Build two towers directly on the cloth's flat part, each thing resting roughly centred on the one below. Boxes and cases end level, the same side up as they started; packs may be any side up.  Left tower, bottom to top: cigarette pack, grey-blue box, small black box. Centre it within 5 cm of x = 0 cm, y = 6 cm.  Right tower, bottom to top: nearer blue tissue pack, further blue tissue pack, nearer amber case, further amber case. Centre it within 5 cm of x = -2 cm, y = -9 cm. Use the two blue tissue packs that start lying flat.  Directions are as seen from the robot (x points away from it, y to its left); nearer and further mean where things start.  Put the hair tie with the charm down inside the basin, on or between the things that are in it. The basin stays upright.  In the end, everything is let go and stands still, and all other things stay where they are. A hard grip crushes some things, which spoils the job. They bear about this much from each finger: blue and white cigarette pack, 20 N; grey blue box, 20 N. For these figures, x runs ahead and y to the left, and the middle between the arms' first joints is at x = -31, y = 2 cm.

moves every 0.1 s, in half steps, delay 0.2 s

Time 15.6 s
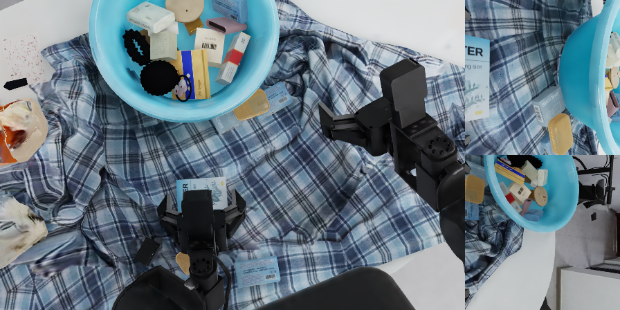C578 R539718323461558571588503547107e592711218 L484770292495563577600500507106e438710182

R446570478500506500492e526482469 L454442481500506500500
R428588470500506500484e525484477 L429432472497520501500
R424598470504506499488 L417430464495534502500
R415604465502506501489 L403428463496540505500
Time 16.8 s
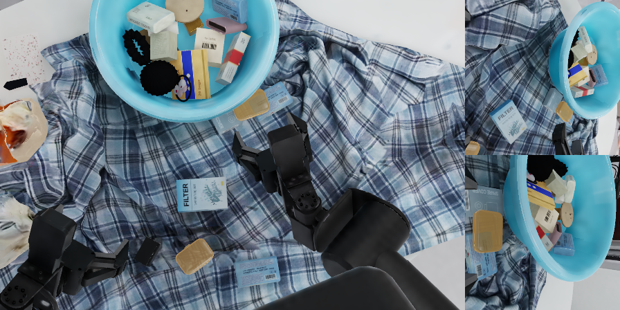C578 R510756318470552580594500535086e589712216 L447737275534569563589499454106e392644185

L490502492
L497504497
hold
hold
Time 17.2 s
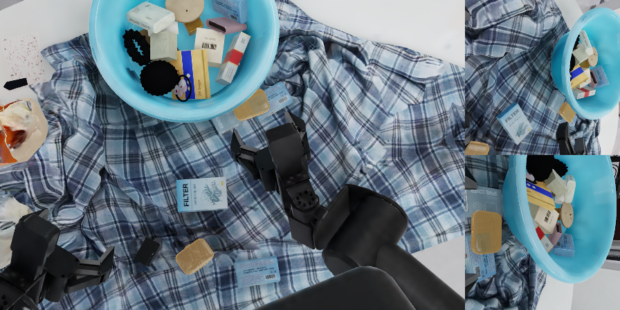C578 R509756318470552580594500535086e591712221 L442734272534570562588500452106e391632191

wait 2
R496508511
R491516524
R486522538
R485526548e488510557
R486524544e495508560
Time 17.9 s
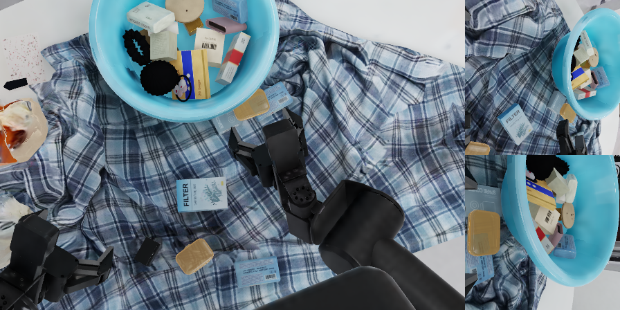C578 R508759321470552580594500535086e590713224 L442735272534570562588500452106e391632191

R488518538
R489514524500502500490
R492510516500502500490
R495504509500500500460e511498529
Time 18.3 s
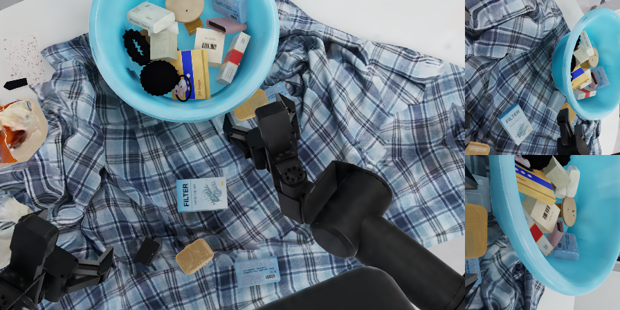C578 R506763329470552580594500535085e588714233 L442735272534570562588500452106e391632191

R498500506500500500460e518496532
R501498504503498499460
R498498499502500501460
R499500497500500500460
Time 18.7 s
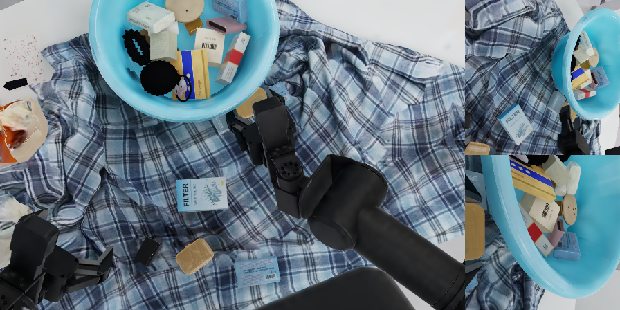C578 R505764331471552580594500534063e589714237 L442735272534570562588500452106e391632191

R499502497500500500460
R498500499
R503486491
R509474480
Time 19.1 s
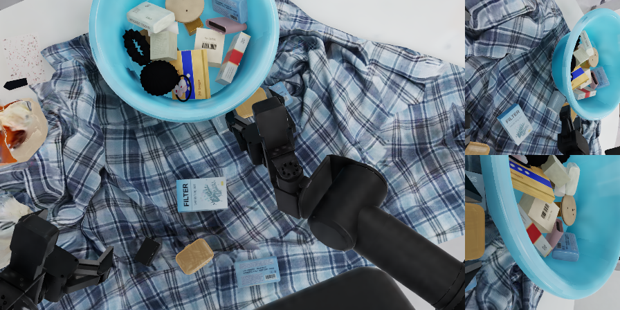C578 R505764331471551581594500534063e589714237 L442735272534570562588500452106e391632191

R527470454500498500490
R540472431500496500490
R552480404498490499490
R557484389498486499490
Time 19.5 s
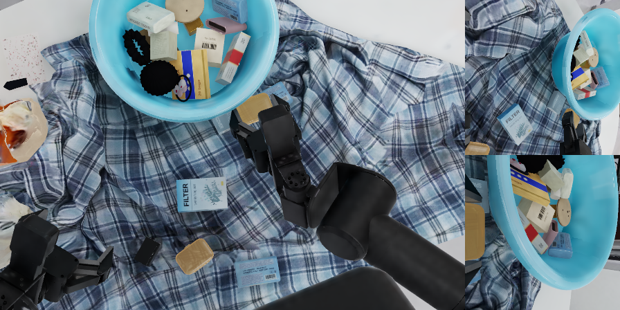C578 R508759325470551581594500535063e595712233 L442735272534570562588500452106e391632191

R559490379498482499490
R557494376498480499490
R557500376498482499490
R555502375498482499490
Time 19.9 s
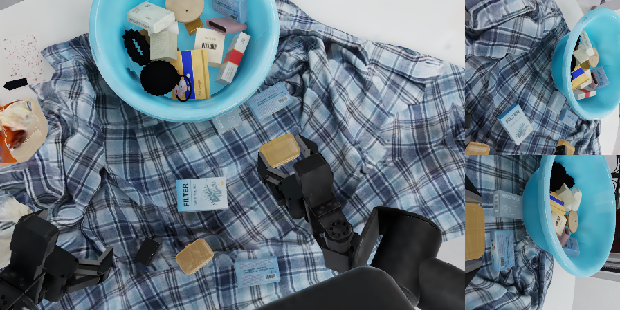C578 R519755304462550577590500544063e613702223 L442735272534570562588500452106e391632191

R546506389496484499490
R541510404497488497490
R527516437499494497490
R517526457
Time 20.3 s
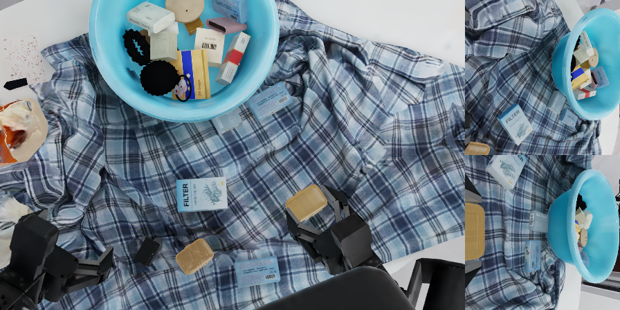C578 R528754282453550573584500554063e627689218 L442735272534570562588500452106e391632191

R507516481e497496484
R501508492
hold
hold
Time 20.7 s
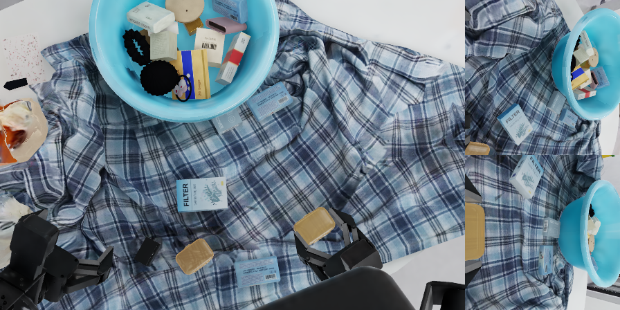C578 R531757275452551571583500556063e629685216 L442735272534570562588500452106e391632191

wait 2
R502514501
R501526503
R497534508
R492536510
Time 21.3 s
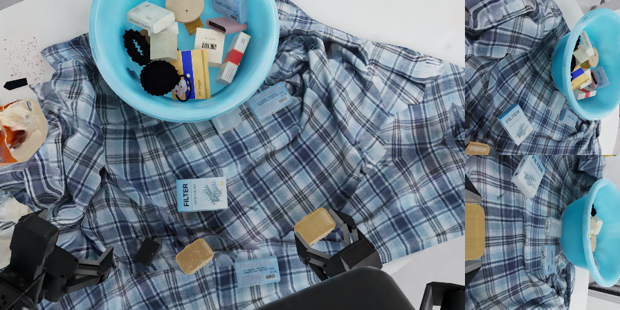C578 R531759275453552571583500556063e628686215 L442735272534570562588500452106e391632191

R492530510
R495524509
R496518505
R497514503
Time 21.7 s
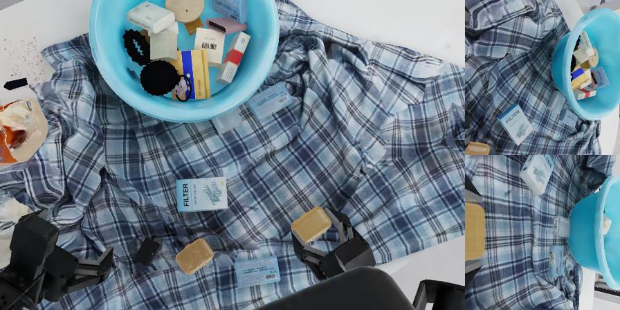C578 R531766276453552571583500556063e625690214 L442735272534570562588500452106e391632191

R497506501499498502524
R497500501499498502524
R499498502500500500521
R499498502500500500506
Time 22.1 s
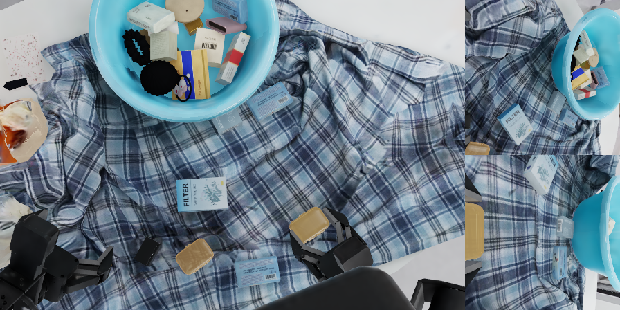C578 R530768276452552571583500556072e624691214 L442735272534570562588500452106e391632191

hold
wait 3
R495484509
R490468516
R472460543
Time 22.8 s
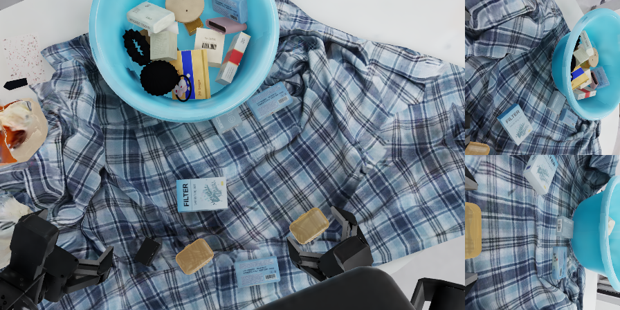C578 R530768276452552571583500556086e624691215 L442735272534570562588500452106e391632191

R457462565502502501500
R434464595504508501484
R420472605502512501484
R409478610503512503478
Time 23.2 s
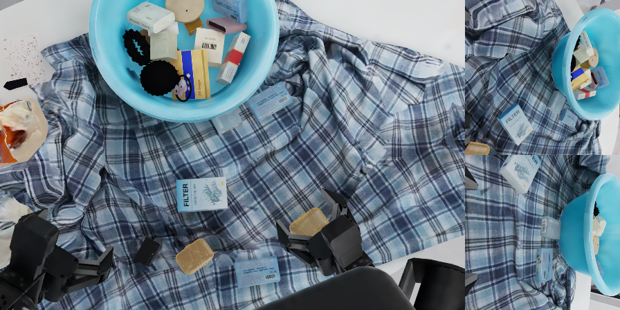C578 R524762285453553571583500556084e621695218 L442735272534570562588500452106e391632191

R410486608503512503487
R420498592502510501492e397558533
R429500579502508501500e407544535
R452508557502506501500
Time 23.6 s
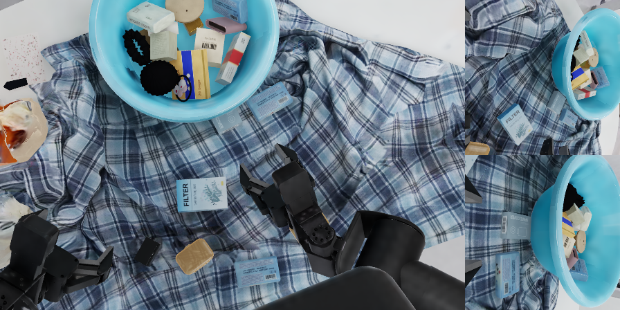C578 R507760305458552574587500549061e604708225 L442735272534570562588500452106e391632191

R467510544502504501500
R484508520
R493500508
hold
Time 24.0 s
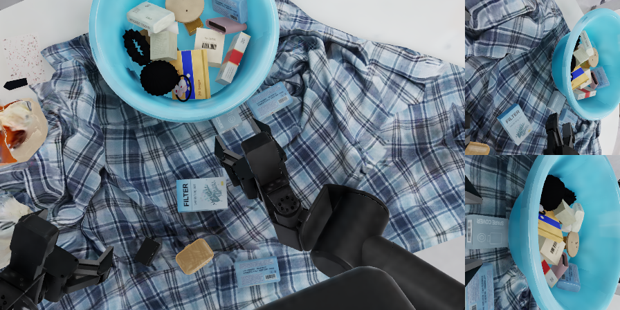C578 R498761316461551576589500546060e592713230 L442735272534570562588500452106e391632191

hold
R494508511
R489516524500502500500
R484522539
R481526546500504500500e470508547
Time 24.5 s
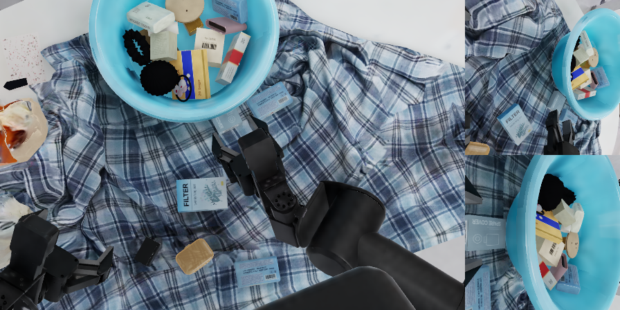C578 R497762317461551576589500546060e590714232 L442735272534570562588500452106e391632191

R482524544e478504549
R483518536
R489514524500500500495
R490510516500500500495
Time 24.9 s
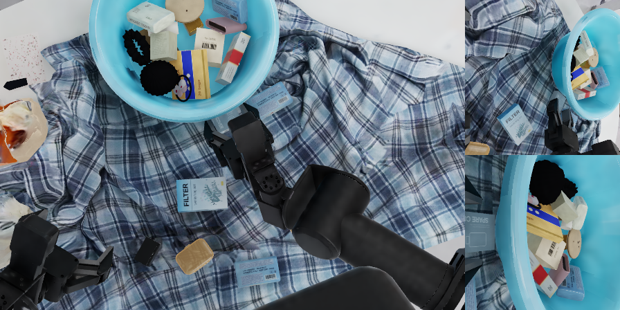C578 R494767325462551577590500544060e585715238 L442735272534570562588500452106e391632191

R495506509500500500488e502498524
R497502503500500500488e509496527
R501500503501500498488
R500500500500500500488
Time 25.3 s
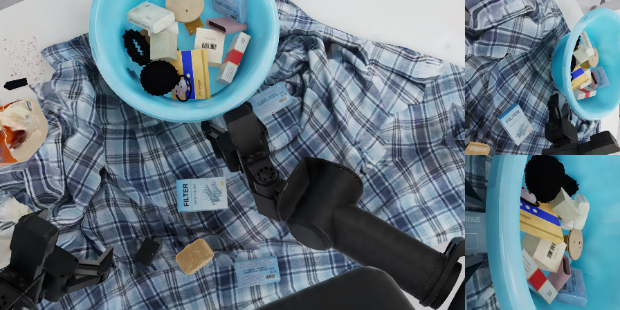C578 R492769328462552577590500544050e583715242 L442735272534570562588500452106e391632191

R500500500500500500488
R500502500500500500488
R502502501500500500488
R502500501500500500494
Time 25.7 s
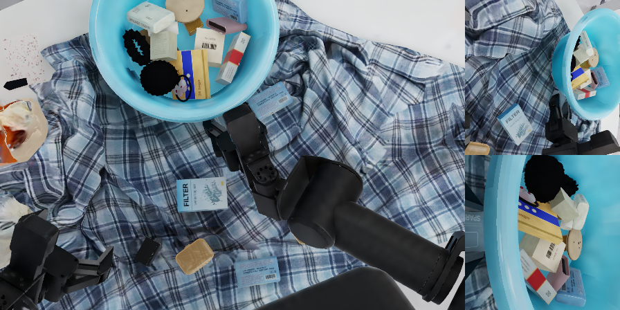C578 R492769328462551577590500544044e584715244 L442735272534570562588500452106e391632191

R507490488500500500494
R511480474500500500494
R514468443500484500504
R515458423498470499500
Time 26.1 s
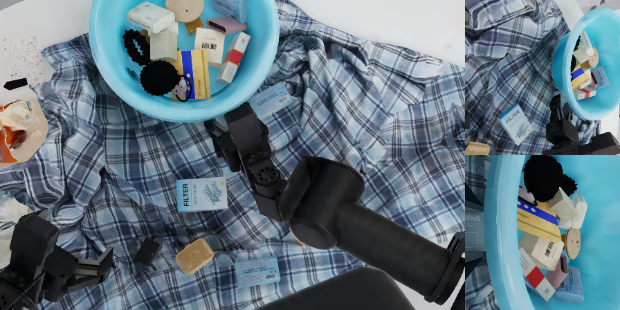C578 R493767327463551577590500544044e587714243 L442735272534570562588500452106e391632191

R511452404498458499500
R498446393499450502500
R485450393500448500500
R475452398500448500500
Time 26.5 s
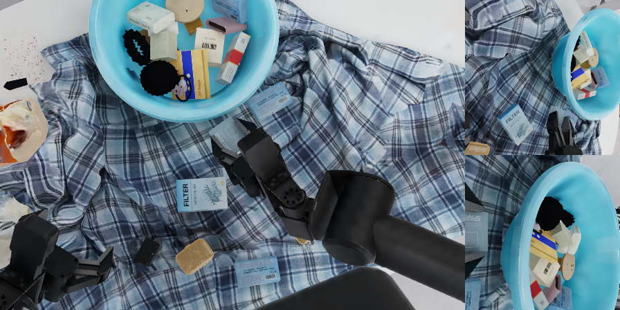C578 R495758311446552566577500563043e601710243 L442735272534570562588500452106e391632191

R463462414500456500500
R456474433502466501500
R461498460502476501500
R472518484500484500500
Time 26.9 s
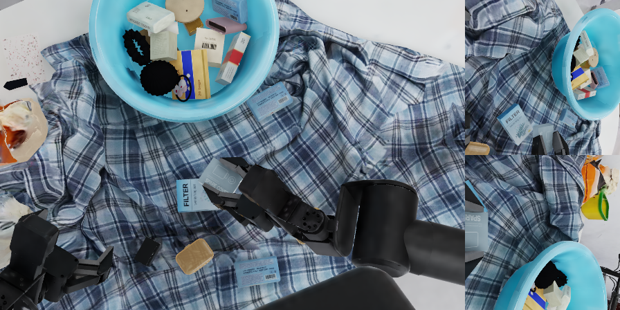C578 R490751294429552547555500584043e611705247 L442735272534570562588500452106e391632191

R484514496500494500500
R492502499
R497498501
hold
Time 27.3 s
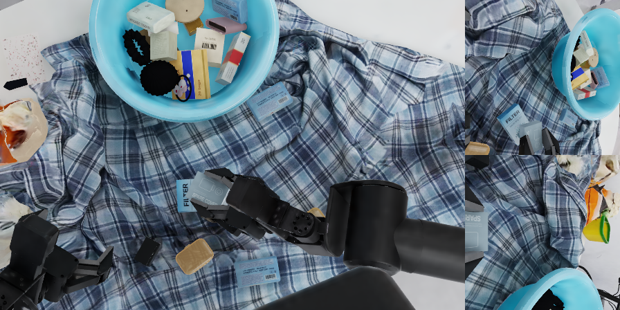C578 R485753288423552538544500590044e609706250 L442735272534570562588500452106e391632191

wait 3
R496510501
R493524502
R491536501
R490538503
R490534503
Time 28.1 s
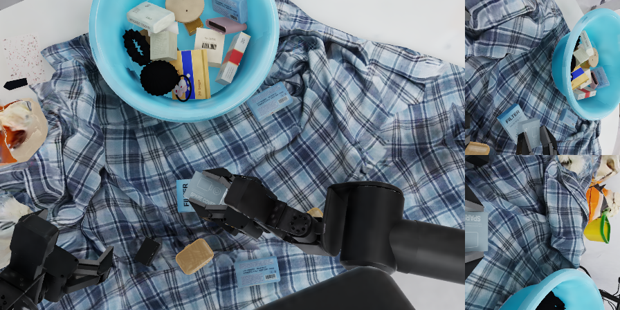C578 R484755289423552538544500590044e607706249 L442735272534570562588500452106e391632191

R493528502
R496520501
R498516499
R499508497500498500525
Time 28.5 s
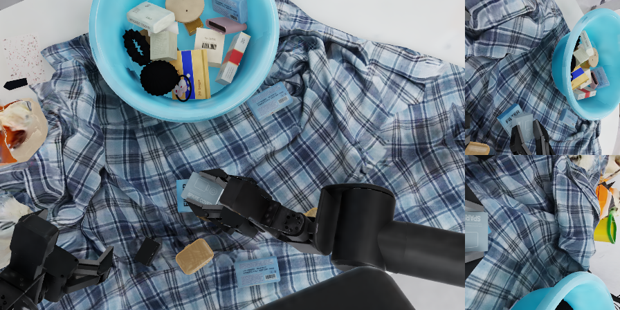C578 R482762290423552538544500590044e605708249 L442735272534570562588500452106e391632191

R499502497500498500525
R500500500500500500519
R500500500500500500505
hold
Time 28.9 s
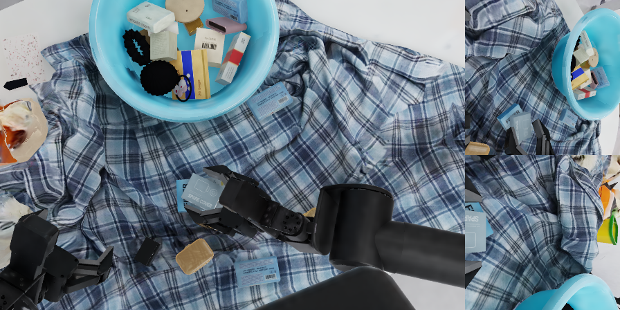C578 R482763290423552537544500590065e604708249 L442735272534570562588500452106e391632191

hold
R506484494
R510466489
R533456463499488491500
R553456442497476484500
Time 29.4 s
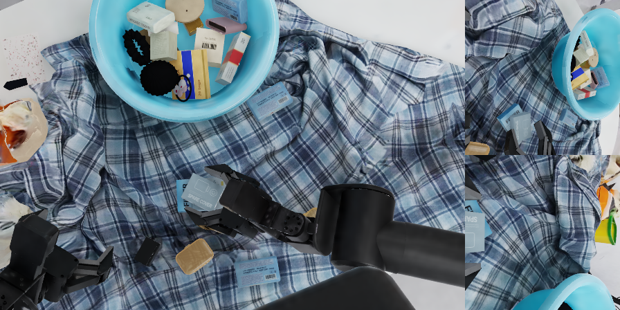C578 R482761289423552537543500590068e606707250 L442735272534570562588500452106e391632191

R567464426496464475500
R572474418496456471500
R573478420496454471500
R573486422496456469500
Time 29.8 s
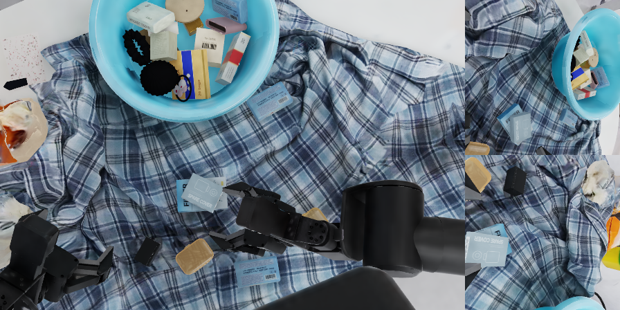C578 R493754276425563521525498597068e615700254 L442735272534570562588500452106e391632191

R564494429497460473500e517472529
R553500434497466478500
R537514452500476483500
R519520464500482489500
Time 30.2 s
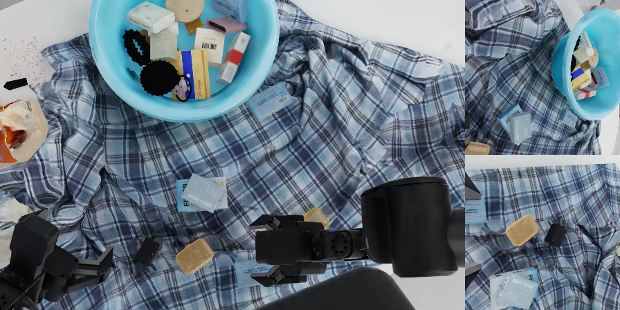C578 R507753261437578497494499600068e621692262 L442735272534570562588500452106e391632191

R508514484499492496500
R504506495
hold
hold
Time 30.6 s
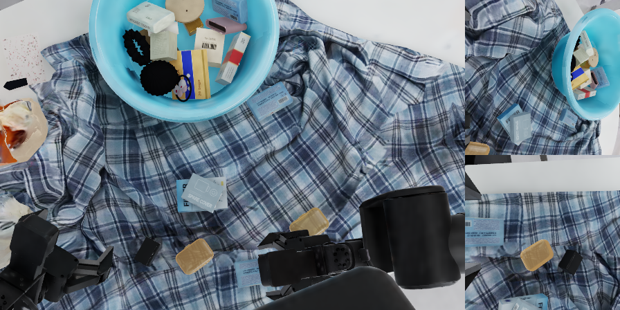C578 R511755255443582491484500599068e621691264 L442735272534570562588500452106e391632191

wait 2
R496516499
R490530498
R483542494
R479550494
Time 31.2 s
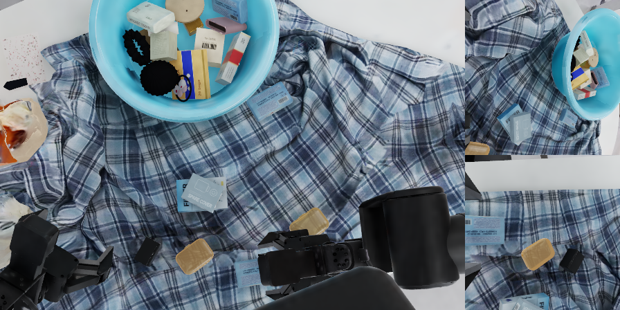C578 R511757255443582492485499599068e620692264 L442735272534570562588500452106e391632191

R481546495
R484538496
R490526498500498500488
R492518499498498499488
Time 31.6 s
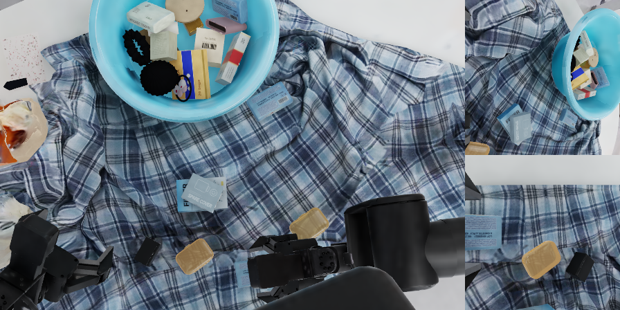C578 R508766254443582491485500599068e617695263 L442735272534570562588500452106e391632191

R494508500500500500460
R494502500500500500460
R496498499500500500460
R498500499500500500465
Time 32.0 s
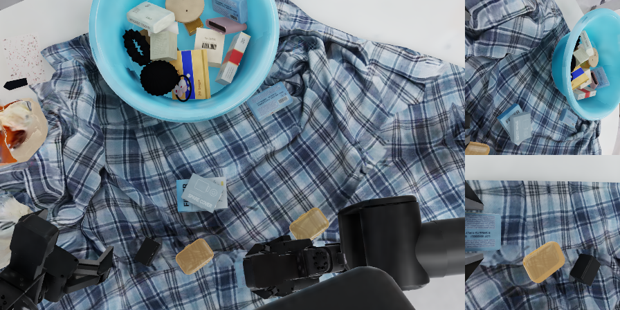C578 R507770254444582491484500599042e615697263 L442735272534570562588500452106e391632191

R500500500500500500465
R498500499500500500465
R501484504
R502468511
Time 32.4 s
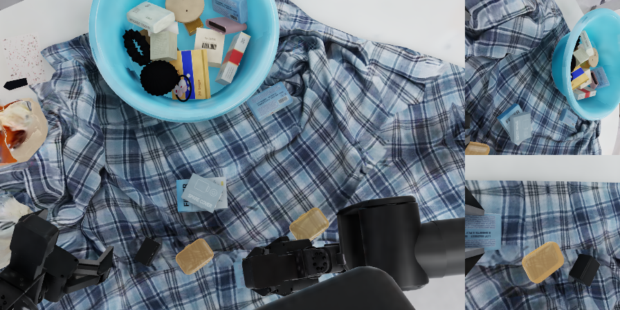C578 R506770254444582491484500599036e615697263 L442735272534570562588500452106e391632191

R512454543
R523452566501504503490
R532456599504508501490
R539460612502508501490
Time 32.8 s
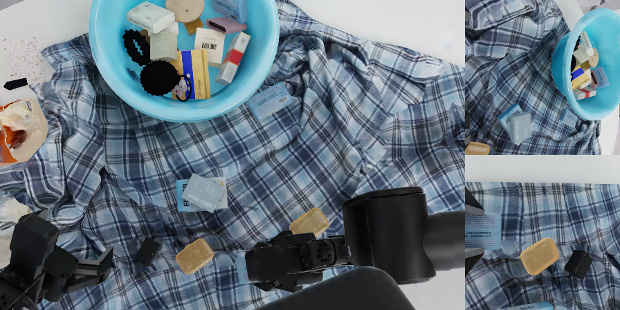C578 R508764258444582490484501599036e617694265 L442735272534570562588500452106e391632191

R540468625504510499490
R544476626504510499490
R537488609502508501490
R531496596503506499490
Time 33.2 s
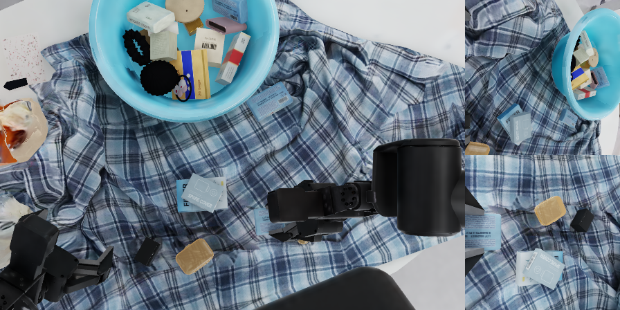C578 R516757278443582493490501599036e624684270 L442735272534570562588500452106e391632191

R517508564
R510516544
R504512518
R501504504
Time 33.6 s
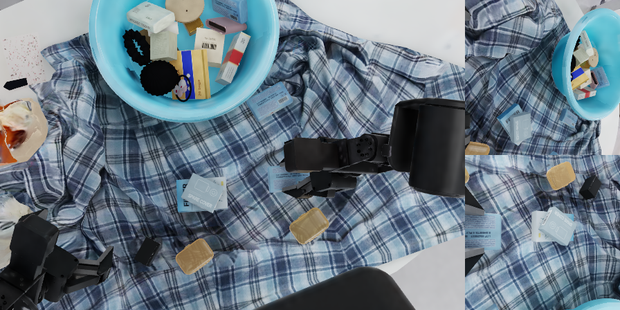C578 R521757294443582496493500600036e626680272 L442735272534570562588500452106e391632191

hold
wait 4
R497512501
R497524501
R498536499
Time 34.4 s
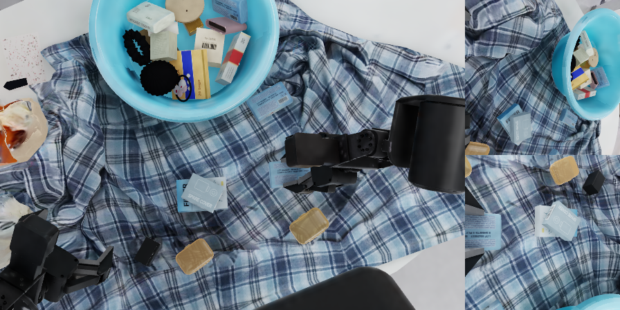C578 R521758296443582496493500600036e626680272 L442735272534570562588500452106e391632191

R496542499
R498540495
R498532495
R501524496
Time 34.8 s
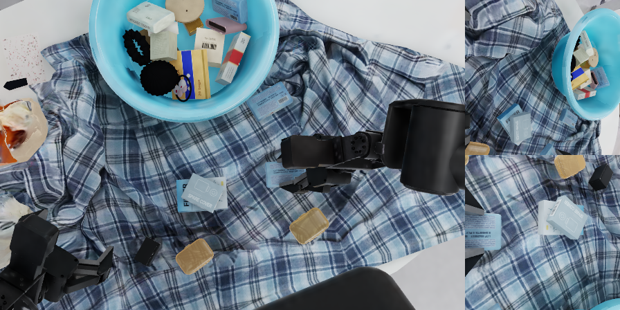C578 R520765296443582496493499600036e623683272 L442735272534570562588500452106e391632191

R501518496
R503510497498500499530
R501504496498500499530
R501502498500500500526
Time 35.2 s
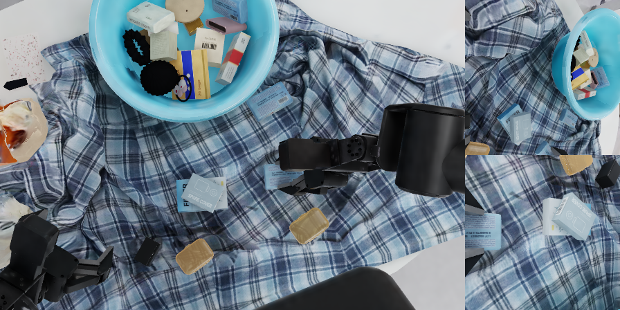C578 R520769296443582496493500600037e622685272 L442735272534570562588500452106e391632191

R501502498500500500509
hold
R503502497
R503502497
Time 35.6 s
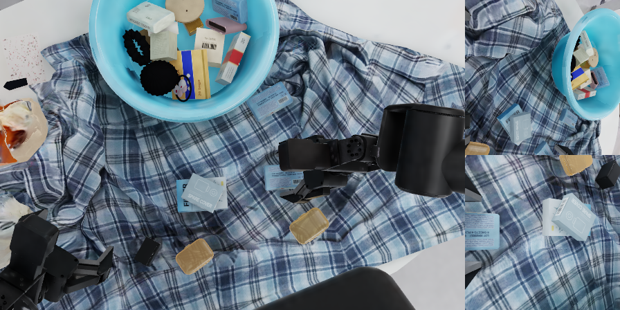C578 R519769296443582496492500600065e622685272 L442735272534570562588500452106e391632191

hold
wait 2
R502486505
R504472512
R510458542
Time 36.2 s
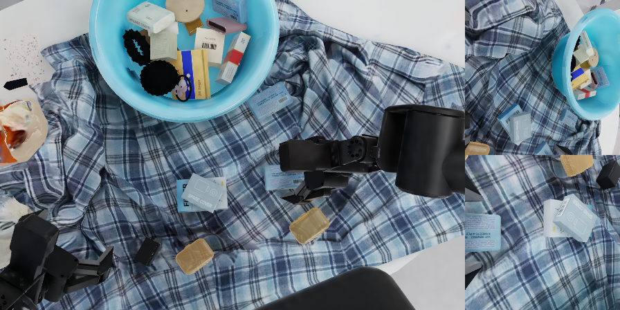C578 R520769296443582496492500600065e622685272 L442735272534570562588500452106e391632191

R517452566
R519452596500484506500
R520456611498468512500
R520466628502464511500
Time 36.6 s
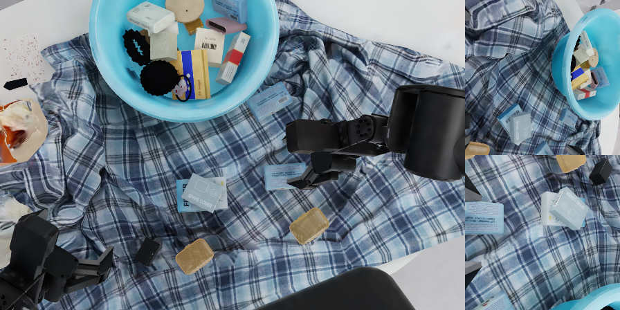C578 R522762301443582495492501600065e624681273 L442735272534570562588500452106e391632191

R511474623500462513500
R496484607500466513500
R493492597500474511500
R486504563500484506500
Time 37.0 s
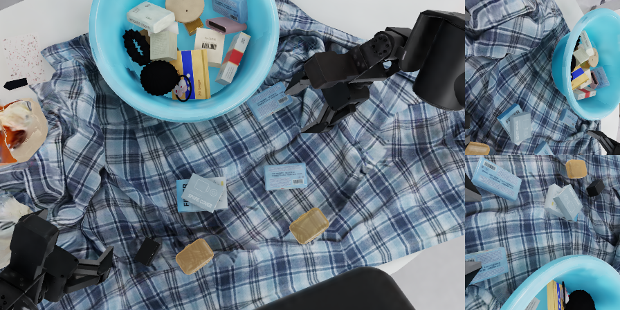C578 R525755324440575474462502592065e616681283 L442735272534570562588500452106e391632191

R483514541501490504500
R488510515499494502500
R495504509
R501498504
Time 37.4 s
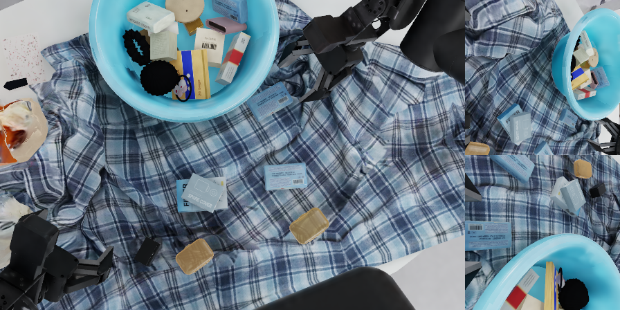C578 R523756335440572466451500587065e604685289 L442735272534570562588500452106e391632191

hold
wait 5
R492514497
R487528495
R481544489
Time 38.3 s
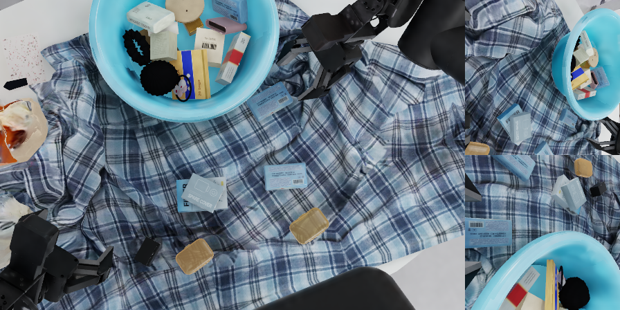C578 R523757335440572466451500587065e602685290 L442735272534570562588500452106e391632191

R481552487
R482550485
R486542486
R491530490500500500491
